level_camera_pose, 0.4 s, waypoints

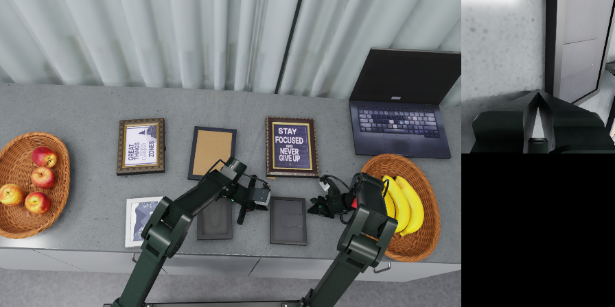R 305 1124 330, -61 79 3, -79 -61 5, 0. L 151 1125 337, 78 57 -26, 31 1 95, 0. Camera 1135, 3 90 43, 100 -4 0
R576781333439579503421439505000 L538781334578557474531501595000

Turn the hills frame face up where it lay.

R568778333429570505430429507000 L543780332580554473534497594000
